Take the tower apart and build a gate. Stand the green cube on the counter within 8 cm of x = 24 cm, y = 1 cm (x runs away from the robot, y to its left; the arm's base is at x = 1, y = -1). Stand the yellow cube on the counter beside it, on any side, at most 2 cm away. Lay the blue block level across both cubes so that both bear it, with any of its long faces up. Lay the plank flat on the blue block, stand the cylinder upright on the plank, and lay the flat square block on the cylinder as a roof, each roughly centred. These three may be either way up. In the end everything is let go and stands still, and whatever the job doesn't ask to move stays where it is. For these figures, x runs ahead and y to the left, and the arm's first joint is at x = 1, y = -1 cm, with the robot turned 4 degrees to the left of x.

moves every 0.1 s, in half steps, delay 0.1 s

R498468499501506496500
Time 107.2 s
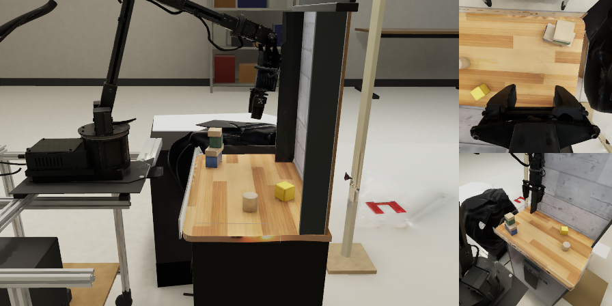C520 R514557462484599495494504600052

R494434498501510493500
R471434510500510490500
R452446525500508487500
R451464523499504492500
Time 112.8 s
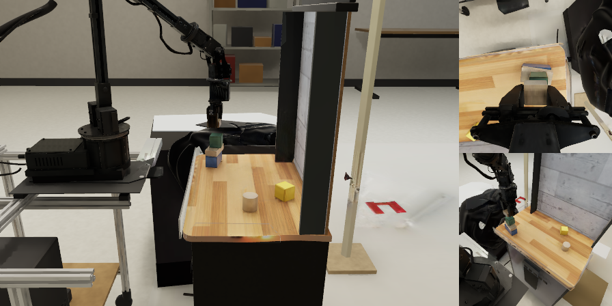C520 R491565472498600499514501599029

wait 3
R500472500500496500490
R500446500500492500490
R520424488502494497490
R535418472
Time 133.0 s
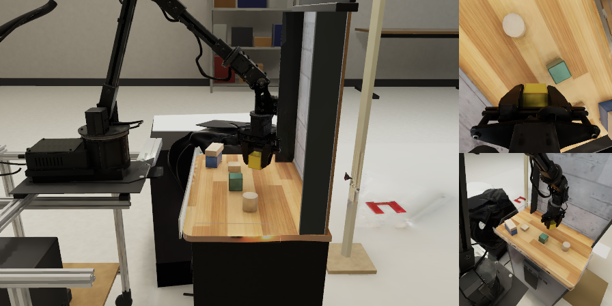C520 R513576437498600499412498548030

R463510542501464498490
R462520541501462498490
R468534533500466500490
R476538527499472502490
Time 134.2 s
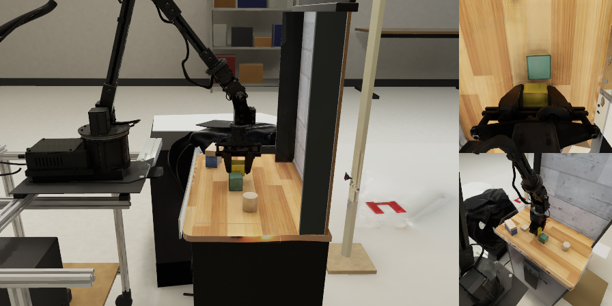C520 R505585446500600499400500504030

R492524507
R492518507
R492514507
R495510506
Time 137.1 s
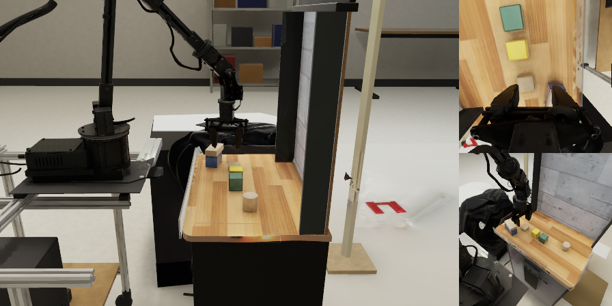C520 R498575462500600499401500514044

R481486546498502499500
R486486540500502497500
R491488531500502497500
R495490516
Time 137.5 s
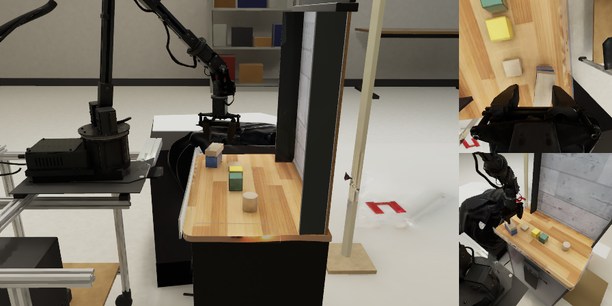C520 R494575471499600499402500518044

R495498509
R495504506499502502500
R495506506
R493508505
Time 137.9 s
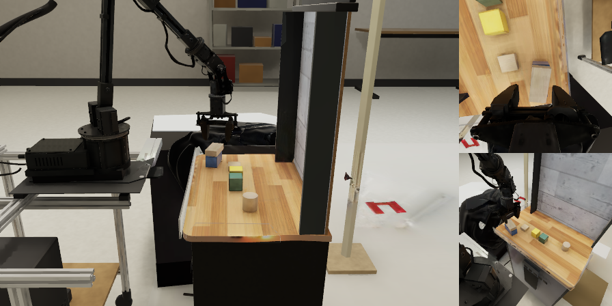C520 R493575473500600499402500518044

R493508505499502502500
R495510506
R496508505
R498504503
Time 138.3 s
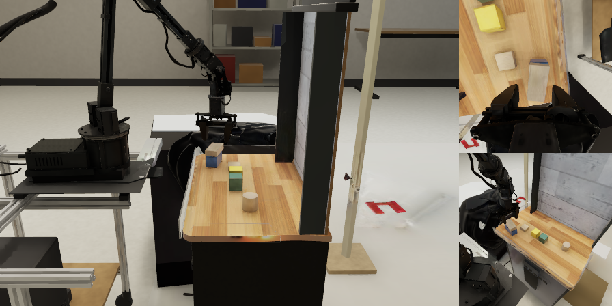C520 R492576474499600499402500518044

hold
hold
hold
R501522498
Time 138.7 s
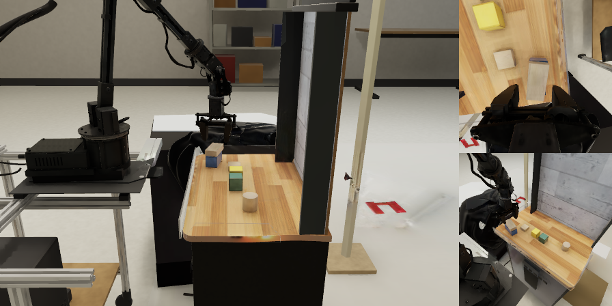C520 R492576474500600499402500518044

R498542499
R495552496
R494550495
R495536496
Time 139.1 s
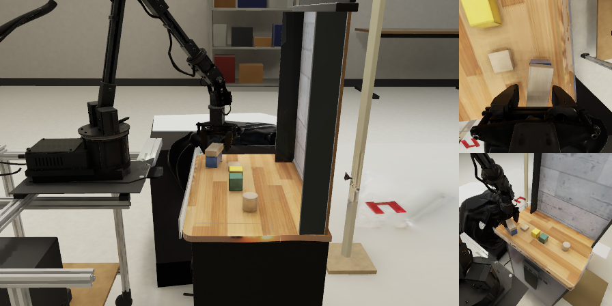C520 R493582475501600500402501519044

R495524496
R497510498498500503474
R498504499498502503474
R498502499499502502484
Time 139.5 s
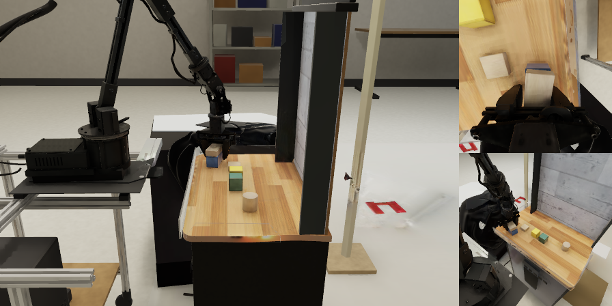C520 R492587474500600499402500519032

R498500499500500500490
R498500499499500502490
R498500499499500502490
R503480502500500500490
R511460506502500497490
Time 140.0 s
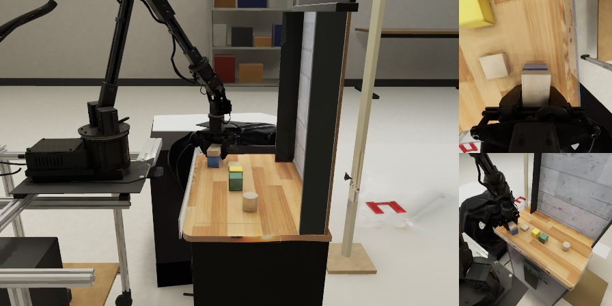C520 R492587474500600499402500519029

R507440503
R507424503
R511442506502500494490
R509470505502500494490
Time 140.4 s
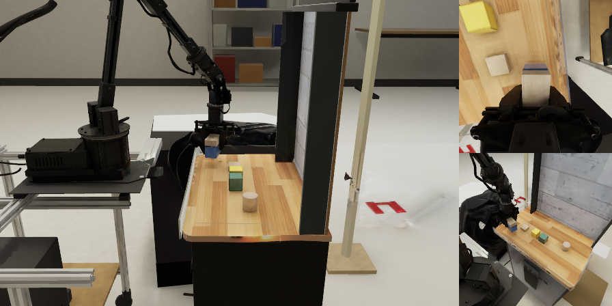C520 R491579474498600498402498519029

R503488502
R502490501
R504490501
R504490501
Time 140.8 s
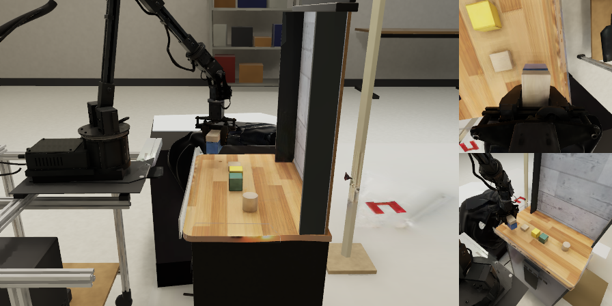C520 R492578474498600498402499520029

R503492500
R502494501
R502496501
hold
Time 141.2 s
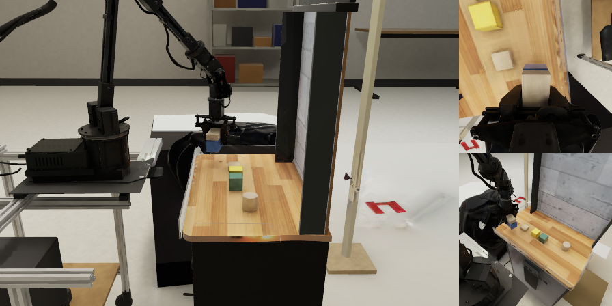C520 R492577475499600499402499520029

hold
R505500471499496502490
R512500440498494503490
R519496425498492503490
R526494416500496503490
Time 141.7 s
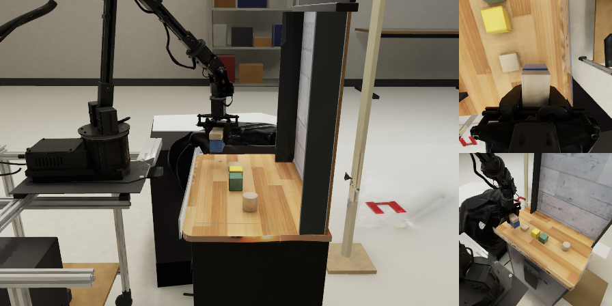C520 R494576471500600499401500514029

R521498429500498503490
R524500432500500503490
R526502429500496503490
R524502438
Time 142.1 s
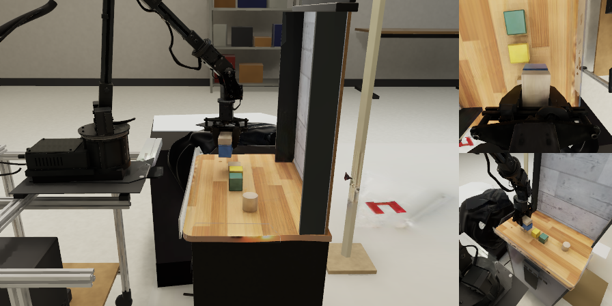C520 R499575458500600498400500508029

R519508444500500503490
R520510452500498500490
R517512457500500500490
R511512468
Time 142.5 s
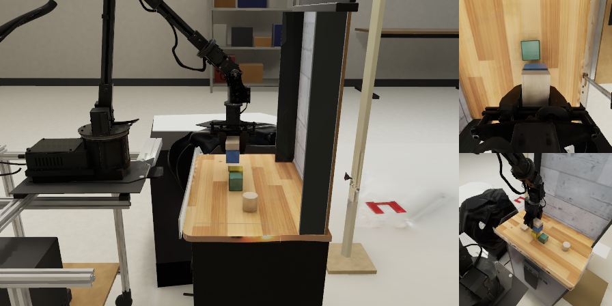C520 R502574449500600499400500505029

R507516475500500500490
R506520479
R505522481502498501490
R504520485
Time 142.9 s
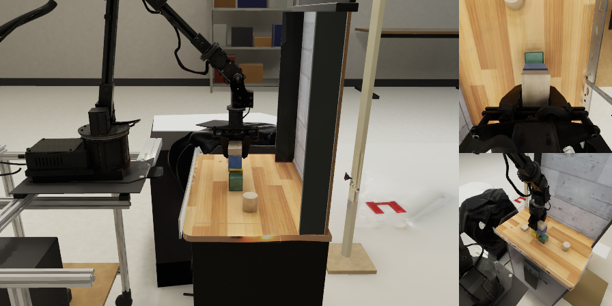C520 R503576445500600498400500504029

R499520489
R493520492500500503490
R489522494
R492518494
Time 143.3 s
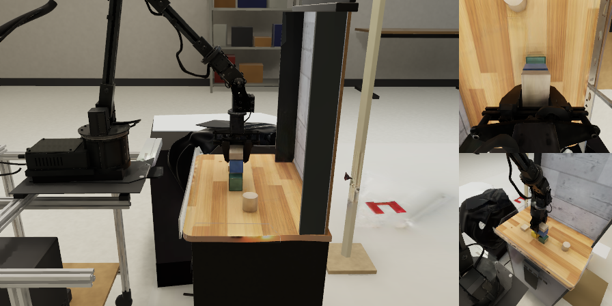C520 R504578444500600498400500503029

R498512496
R495510496
R495512496
R497510495
R495510496
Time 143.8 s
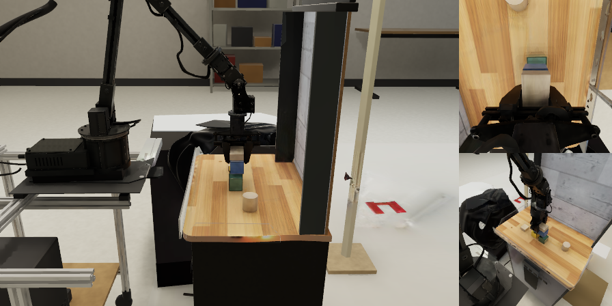C520 R504578444500600498400500502029

R495508496
R498506496
hold
hold
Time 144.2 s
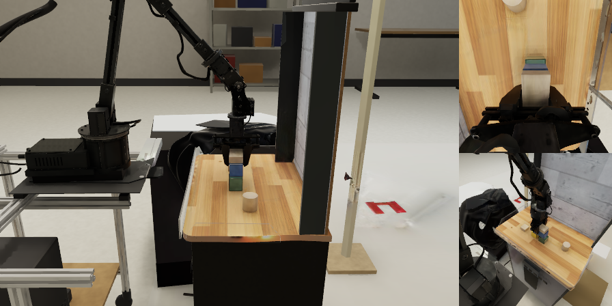C520 R504579444499600498400499503029

hold
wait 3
R500500500500500500518
R500500500500500500518
R499500502499502502513
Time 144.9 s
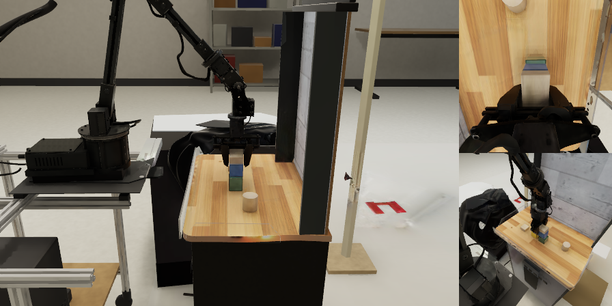C520 R504579443500600498400500502038

hold
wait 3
R506460499500500497500
R510422500501500496500
R513426474
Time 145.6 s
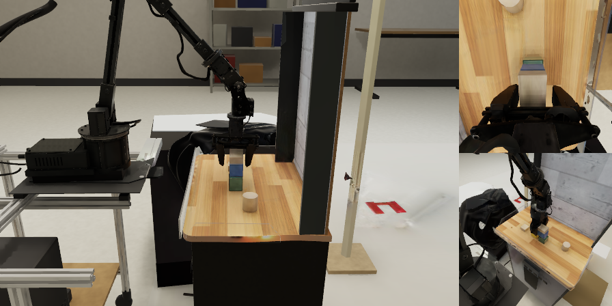C520 R503578443497600498400497503045

R523440449499498492500
R513462442
R514484434500502497500
R516500428
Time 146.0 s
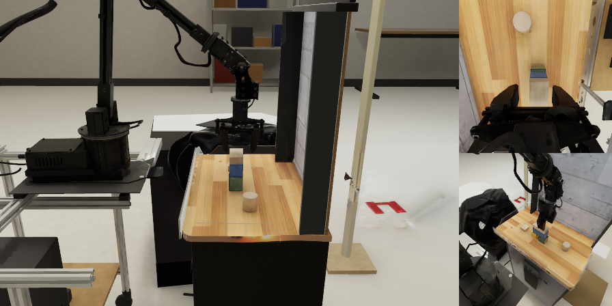C520 R505569436499600499400499501045

R517512421
R511510445
R507518452500502503500
R512522450
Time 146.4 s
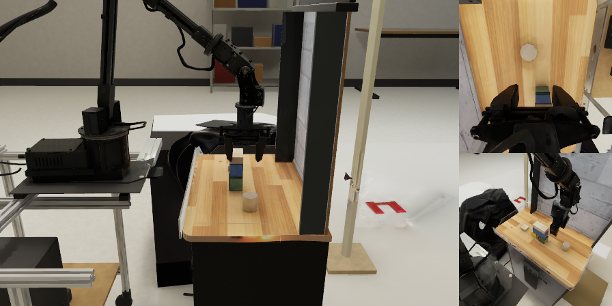C520 R507569425499600499400499502045

R510524449
R508520455
R508514468
R505516481
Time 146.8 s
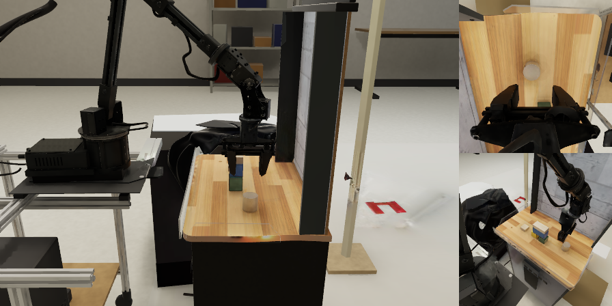C520 R508573417498600499400498500045

R502516488501498498500
R501518493
R499516494
R497516495
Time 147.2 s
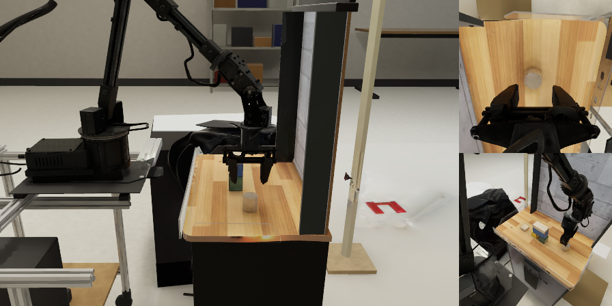C520 R509577415499600499400499499045

R498514496500500500500
R499514494
R500510497
R500506497
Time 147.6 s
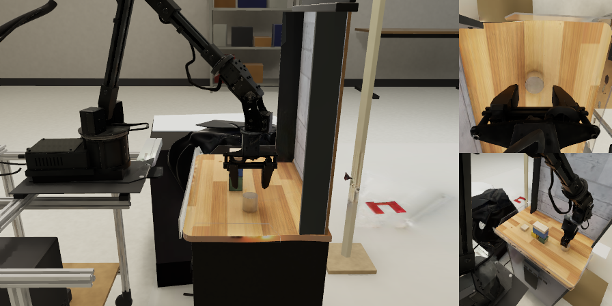C520 R510579414499600499400499499045

hold
hold
hold
hold
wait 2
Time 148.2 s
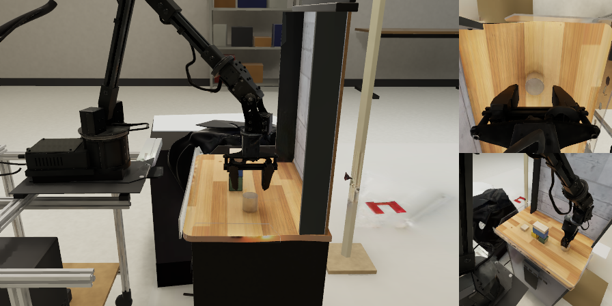C520 R510579413500600498400500499045

hold
R500518500
R499536502
R496542502
R493542502
R496528502
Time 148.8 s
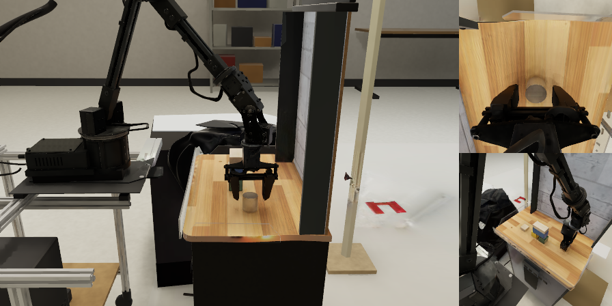C520 R510584413500600498400500499045

R496520502
R498510503500500503473
R499504502500500503473
R500498500500500500484
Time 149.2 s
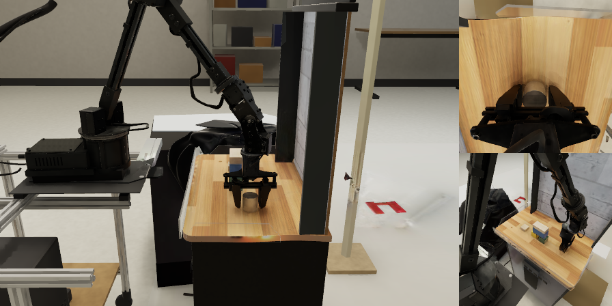C520 R510589413500600498400500499032

R499498502500500500491
R500498503500500500490
R499500502502502501490
R506482499500500500490
R511464496500500497490
R510442497
R506428499
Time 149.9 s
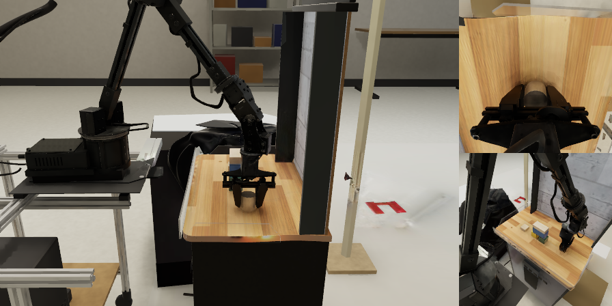C520 R509587414497600499400497499029

R510420497497500495490
R508422499497500495490
R507450498
R507474498
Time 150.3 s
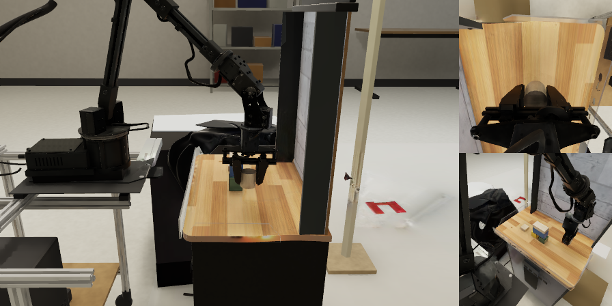C520 R509575414498600499400498499029

R503490500
R503490500
R503490500
R503490500
R503492500
R503496500
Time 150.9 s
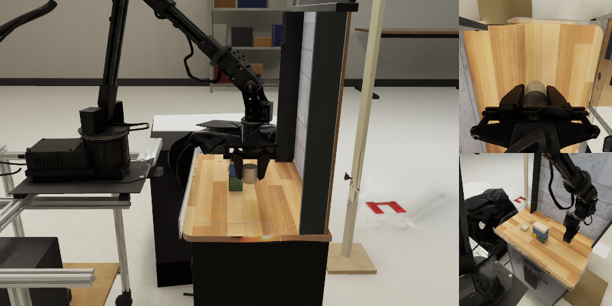C520 R509574413499600499400499499029

hold
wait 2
R493490528502500501490
R483484556500502503490
R485484554
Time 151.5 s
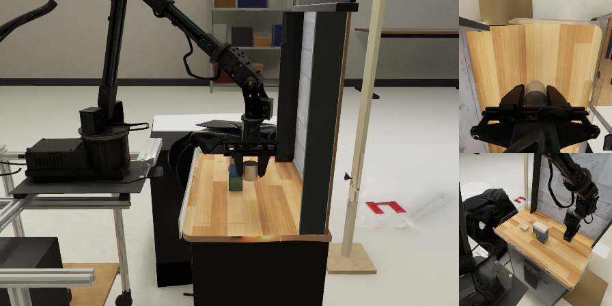C520 R510571415500600498400500501029

R483484566
R482480570
R481476572
R484482572
